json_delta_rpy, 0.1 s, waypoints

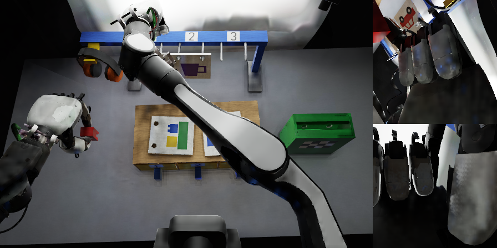R 602 139 218, 5 44 -90, -100 6 -2, 15, tips 40 95 67, 43 54 72, 26 76 4, 40 74 -8, 53 73 -26. L 377 274 213, 7 -63 -78, 100 0 9, 20, tips 37 -96 70, 36 -50 71, 20 -73 12, 33 -72 -2, 47 -71 -16. Camera 145 -4 862, 35 6 -93, -1 -100 -7

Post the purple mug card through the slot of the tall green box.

{"right": {"position": {"x": -4.7, "y": -56.0, "z": 2.0}, "rotation": {"roll": 9.3, "pitch": 1.3, "yaw": 0.3}, "grip": 0.24, "index": {"index_x": 0.0, "index_y": -0.4, "index_z": 0.1}}, "left": {"position": {"x": -0.1, "y": -0.1, "z": -0.1}, "rotation": {"roll": -0.2, "pitch": -0.1, "yaw": -0.6}, "grip": 0.00, "thumb": {"thumb_x": 0.0, "thumb_y": -0.1, "thumb_z": 0.0}, "index": {"index_x": 0.0, "index_y": -0.1, "index_z": 0.0}}}
